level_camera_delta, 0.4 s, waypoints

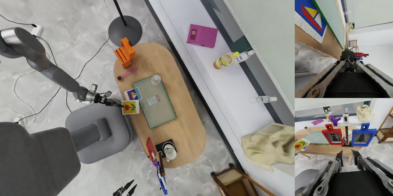R -78 629 -459, 69 57 44, 54 0 -84, 29. L -178 749 -13, 94 17 -30, 10 -97 -21, 3. Camera 841, 0 100 6, 100 0 0

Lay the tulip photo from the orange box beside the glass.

R500500500500500500501 L518548399476472490497
